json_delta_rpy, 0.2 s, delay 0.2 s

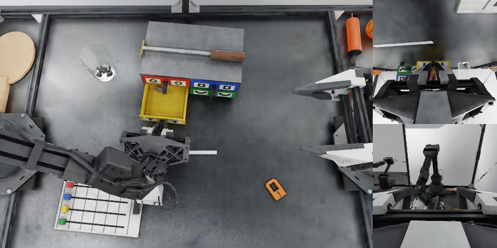R -5 -172 306, -2 100 6, 100 2 1, 81. L 57 67 42, 70 -7 -71, 10 99 0, 12. Camera -127 -1 688, 29 1 -96, 0 -100 -1

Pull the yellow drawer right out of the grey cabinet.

{"left": {"position": {"x": -4.6, "y": 0.8, "z": -0.1}, "grip": 0.10}}
